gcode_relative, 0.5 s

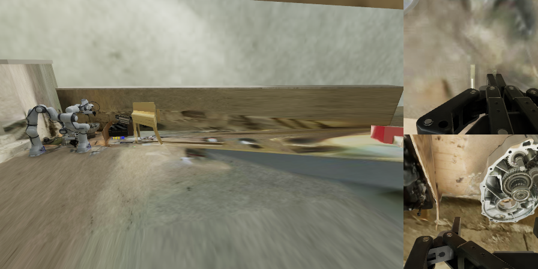R 352 -363 418, 51 -1 -86, 1 100 -1, 88. L 97 -133 17, 0 -5 -100, 0 100 -5, 5. Camera -2819 -1555 1229, 92 -17 -36, -19 -98 0

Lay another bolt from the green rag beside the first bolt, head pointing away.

T2 G91 G1 X-0.4 Y0.1 Z0.1 A0.0 B0.0 C0.0 S2.4
